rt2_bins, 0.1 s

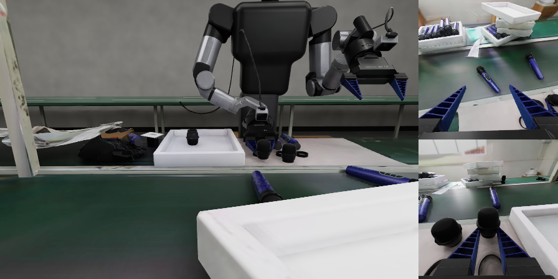R 372 -72 33, 97 -4 -22, -5 -100 -2, 38. L 438 228 219, 79 -10 -60, -12 -99 1, 103. Camera 1073 -229 262, -97 -3 -26, -3 100 0

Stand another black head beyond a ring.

0 128 127 126 126 127 128 255 128 128 128 128 128 128 0
